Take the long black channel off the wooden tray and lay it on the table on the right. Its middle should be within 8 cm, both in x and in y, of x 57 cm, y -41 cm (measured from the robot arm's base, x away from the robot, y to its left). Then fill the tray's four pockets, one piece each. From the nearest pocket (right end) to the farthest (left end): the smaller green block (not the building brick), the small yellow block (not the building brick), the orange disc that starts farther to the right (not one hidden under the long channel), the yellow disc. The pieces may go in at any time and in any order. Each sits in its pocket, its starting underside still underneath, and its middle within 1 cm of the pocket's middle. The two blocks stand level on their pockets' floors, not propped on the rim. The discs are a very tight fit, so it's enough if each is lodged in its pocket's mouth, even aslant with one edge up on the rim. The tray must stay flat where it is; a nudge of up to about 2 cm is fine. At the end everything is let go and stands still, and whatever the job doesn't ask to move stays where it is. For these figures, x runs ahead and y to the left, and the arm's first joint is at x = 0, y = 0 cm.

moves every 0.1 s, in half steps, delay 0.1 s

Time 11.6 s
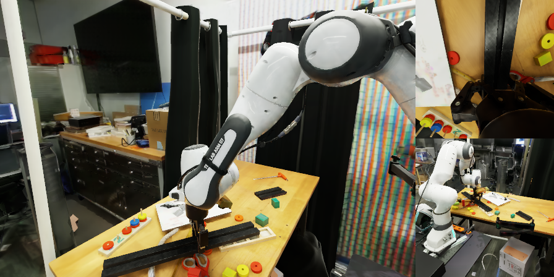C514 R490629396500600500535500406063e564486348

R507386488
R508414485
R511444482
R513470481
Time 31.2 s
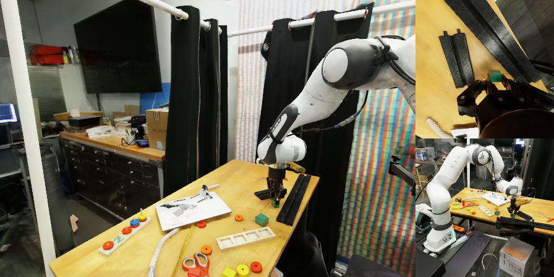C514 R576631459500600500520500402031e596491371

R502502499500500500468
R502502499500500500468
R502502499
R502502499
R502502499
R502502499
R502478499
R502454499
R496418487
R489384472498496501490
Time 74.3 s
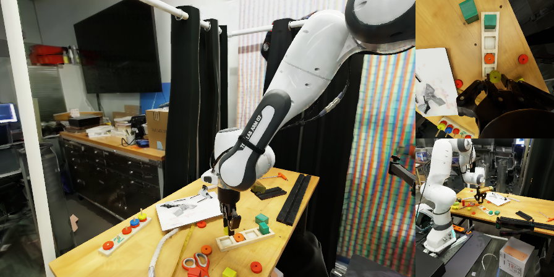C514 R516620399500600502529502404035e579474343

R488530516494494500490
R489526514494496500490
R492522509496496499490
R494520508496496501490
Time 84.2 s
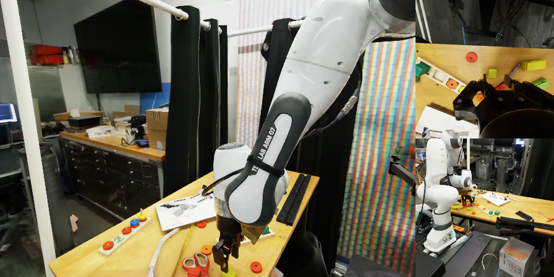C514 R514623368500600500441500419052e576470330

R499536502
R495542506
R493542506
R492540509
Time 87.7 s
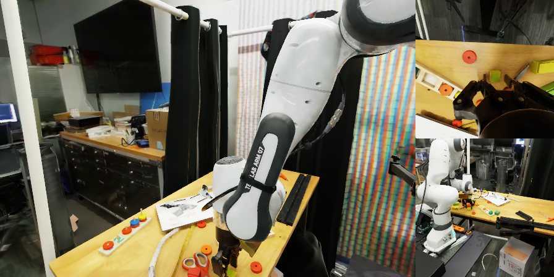C514 R514633369500600500441500419052e569475334

hold
hold
R499500498500498500460
R498500501500498500460
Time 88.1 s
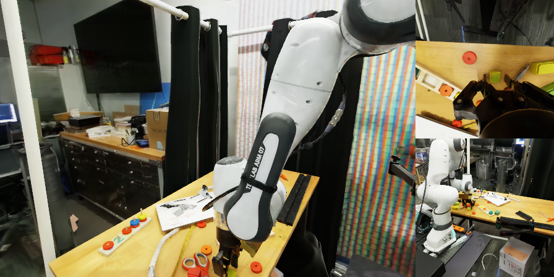C514 R514633369501600500441500419050e569475334

R500500500500500500460
R500500500500500500460
R500500500500500500470
R500500500500500500473
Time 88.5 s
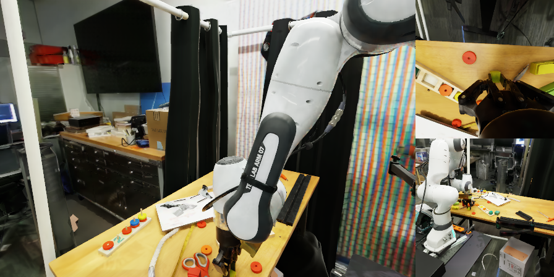C514 R514633369500600500442500419026e570475334

R500500500500500500473
R500500500500500500473
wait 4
R500478500
R501454502
R507424510500482500490
R513402517500466500490
R530408539500456500490
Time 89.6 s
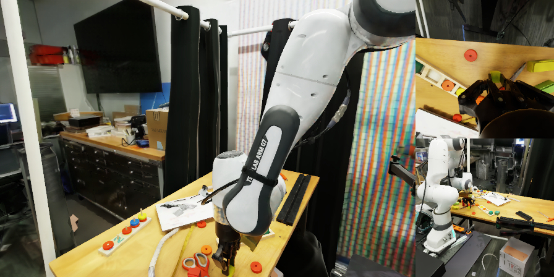C514 R513626370500600500447500415026e574472332

R544424556499452498490
R544452549499462498490
R546478555499462498490
R545494560499460498490
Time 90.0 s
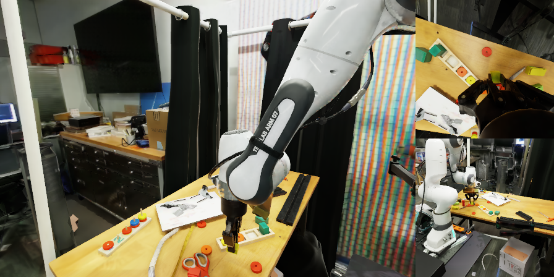C514 R519616379499600500467500406026e583467330

R535502548499466498490
R536502558498464499490
R536502564498458499490
R526502559498464499490
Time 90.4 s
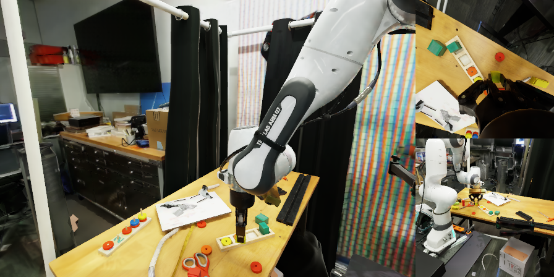C514 R527616387499600500486500401026e586467332

R526504567498464499490
R528506573498460499490
R519508563498466499490
R520516565498466499490
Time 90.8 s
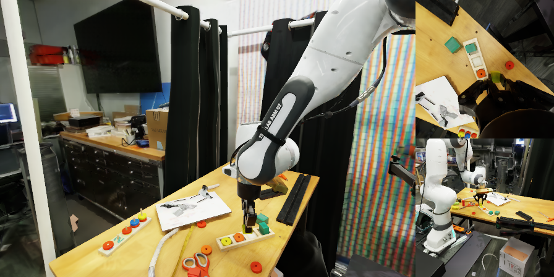C514 R533614397499600501505501400026e588467334

R517522562498468499490
R515524558498470499490
R511524551497474497490
R503530539497480497490
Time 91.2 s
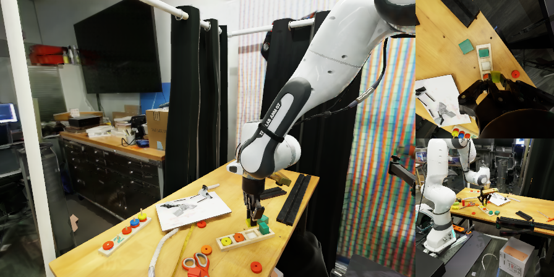C514 R538615404499600501520501402026e588468338

R497534530498484499490
R492538523498486499490
R492538521498488499490
R492536523499490498490
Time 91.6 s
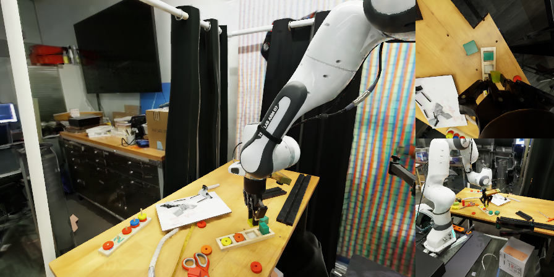C514 R539618406500600499527499404026e587470341

R491534526500490500490
R491534526500490500490
R491532526502492499490
R490526524
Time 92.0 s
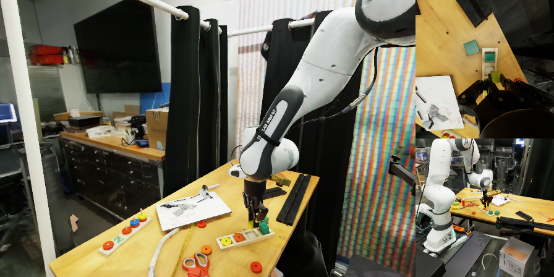C514 R540620407500600499530499405026e587471343

R489522520
R489518520
R489516518
R489516518
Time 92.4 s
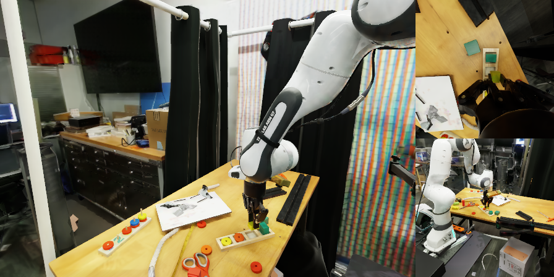C514 R540621408500600499532499405026e586472344

R490516516
R493514511
R496508507
R499502502
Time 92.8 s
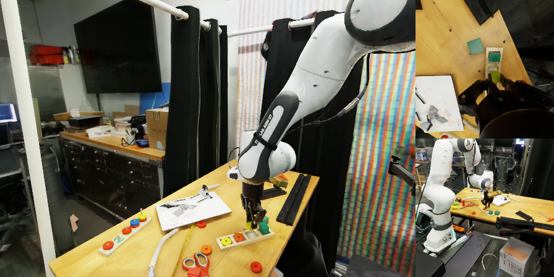C514 R538623410500600499533499406026e585473346

hold
R502496499
R503496497
R503496497
R503496497
R503496497
R503496497
R503496497
R503496497
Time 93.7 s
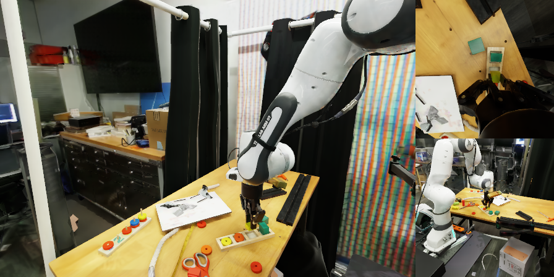C514 R538624410500600499533499405026e584474347

R503496497
R503496497
R503496497
R503496497
R501496498
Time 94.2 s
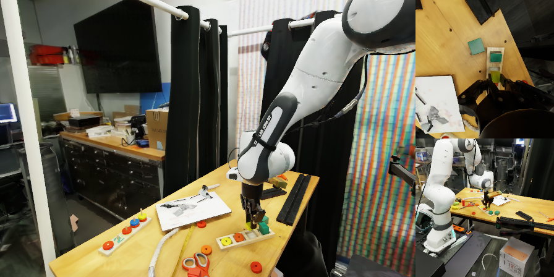C514 R538623410500600500532499405026e584474346

hold
hold
hold
hold
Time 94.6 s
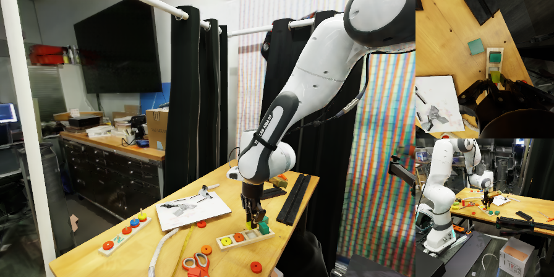C514 R538623410500600500532500405026e585473346

R501516498
R503526497
R503530497
R501536502
R497538505
R494540508
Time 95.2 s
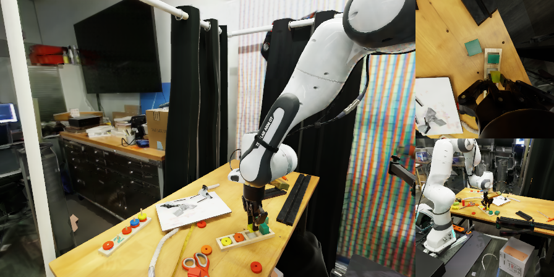C514 R540625408501600499532499405026e584474347

R494534508
R492534509
R493534511
R491534511
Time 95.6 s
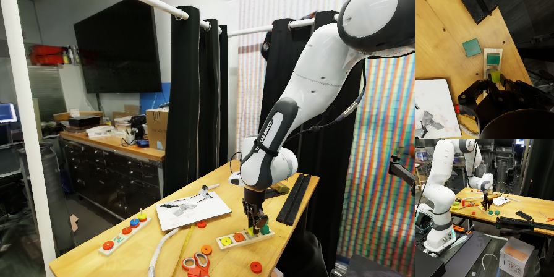C514 R540628408501600499532499405026e583475348

R491532511
R491528511
R491522513
R491518513
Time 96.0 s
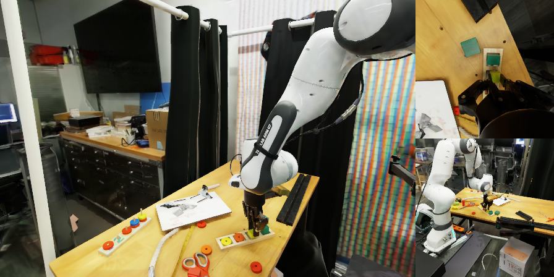C514 R540630408501600499532499405026e583476349

R491518513
R489516514
R491516511
R492514509
R495512506
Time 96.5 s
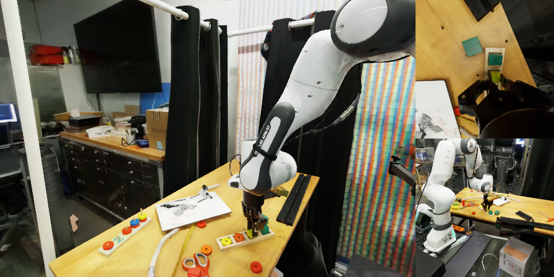C514 R539631409500600500532500405026e582477350

R499506502
hold
hold
hold
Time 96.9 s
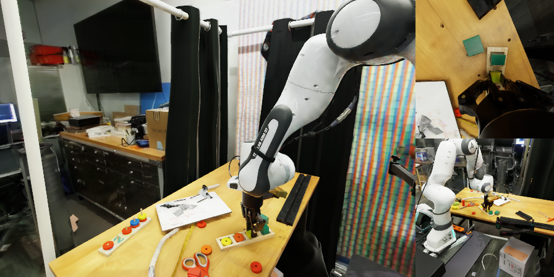C514 R539632410500600500532500405026e581478351

hold
R501498498500500500517
R501496498500500500517
R501496498500500500517
R501496498500500500511
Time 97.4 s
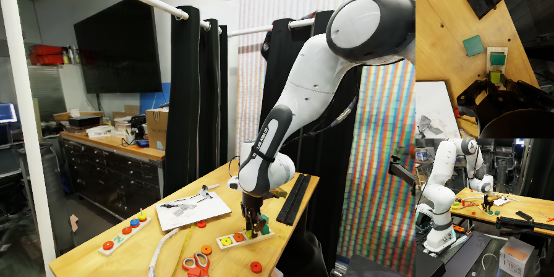C514 R539632409501600500532500405041e581478351

R502478499
R502460499
R501432498
R501404496
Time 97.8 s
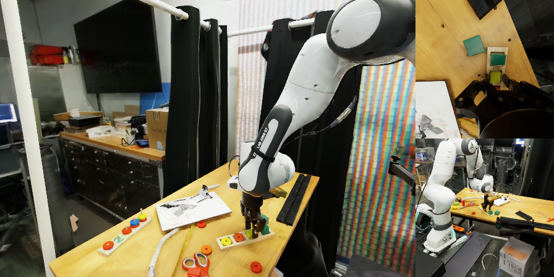C514 R538631410500600500532500405043e582477350

R490378488
R480362481
R464364469
R451374462
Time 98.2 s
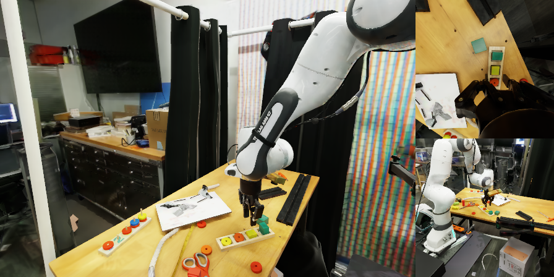C514 R535615411500600501532501405043e586471343

R448396459
R449416461
R469444472
R485466479
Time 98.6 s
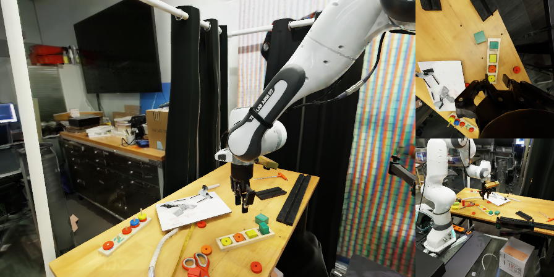C514 R527603407500600501532501405043e588467335

R500480485
R505486488
R505486488
R505486488
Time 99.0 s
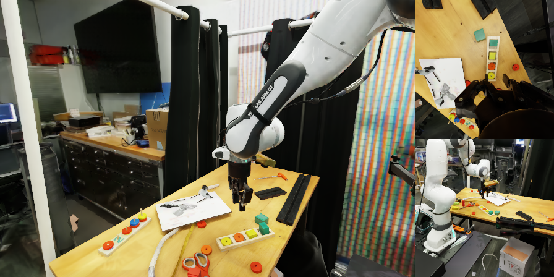C514 R526602406501600501532501405043e589467334

R503486491
R500486494
R501490496
R499496496
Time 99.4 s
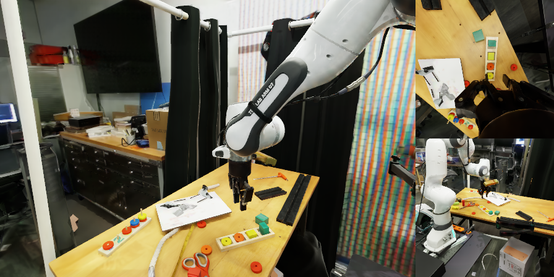C514 R527600406501600500532500405043e589466333

hold
R499504498
R501504498
R501504498
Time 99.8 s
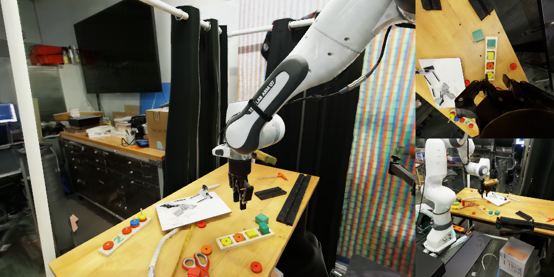C514 R527600405501600500532500405043e590466333

R502504499
hold
hold
hold
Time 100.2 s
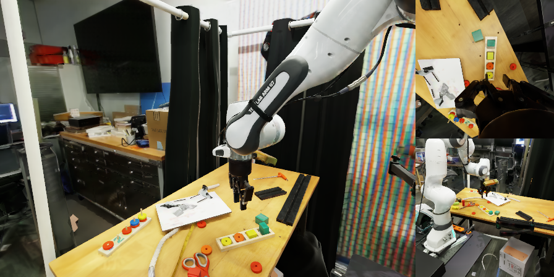C514 R527600405501600500532499405043e590466333

hold
hold
hold
hold
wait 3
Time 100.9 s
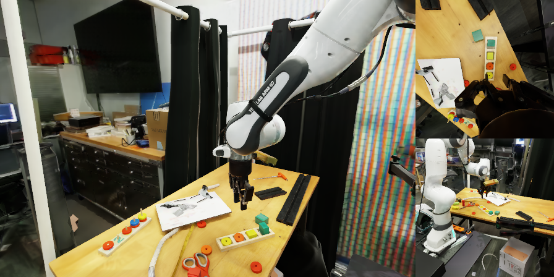C514 R527600405501600499532499405043e590466333

hold
hold
hold
hold
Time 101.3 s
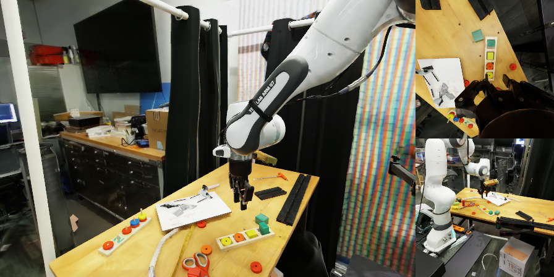C514 R527600405501600499532499405043e590466333

done
